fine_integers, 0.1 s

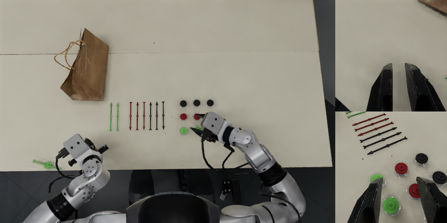R 256 -83 56, 38 73 -57, 88 -47 -1, 37. L 202 264 56, 56 44 -71, 59 -80 -3, 12. Camera 149 7 860, 18 0 -98, -2 -100 0
25621,-8344,5630,-20783,-12334,-10853,3730,20180,26437,5565,-25533,-8222,-10388,1230

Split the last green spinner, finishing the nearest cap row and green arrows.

27144,-8391,5649,-17954,-15185,-9139,3848,16389,32358,6511,-22753,-12507,-9374,1183
